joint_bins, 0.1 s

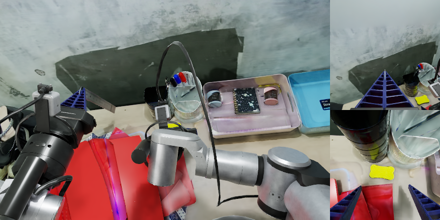R joints -58 -13 52 -81 -11 85 -18, 495 -17 71, 61 -8 -79, -13 -99 0, 97. L joints -31 44 -3 -133 30 64 73, 520 148 396, 91 -36 -21, -40 -90 -19, 2. Camera 134 -53 864, 50 4 -87, -24 -95 -19

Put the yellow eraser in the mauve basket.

127 129 128 130 128 127 128 244 128 128 128 128 128 128 128 0
